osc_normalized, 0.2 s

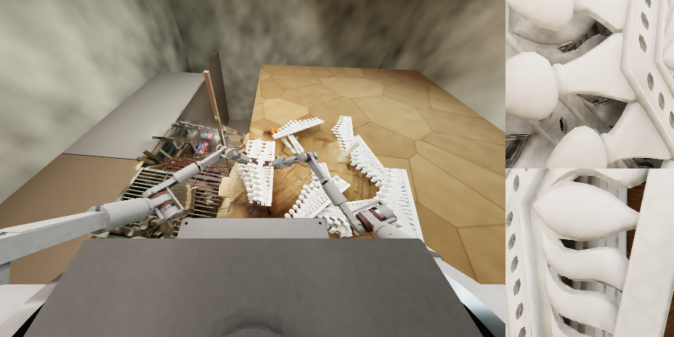R 696 -108 161, 42 44 -80, 10 -89 -44, 78. L 723 4 161, 31 -53 -79, -31 -84 44, 78. Base. Camera 114 -1 948, 59 0 -81, 0 -100 0

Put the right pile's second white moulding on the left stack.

[0.149, 0.093, -0.009, -0.003, 0.003, 0.127, -1.00, 0.103, 0.103, -0.016, 0.005, 0.002, 0.126, -1.00, 0.000, 0.000, 0.000]
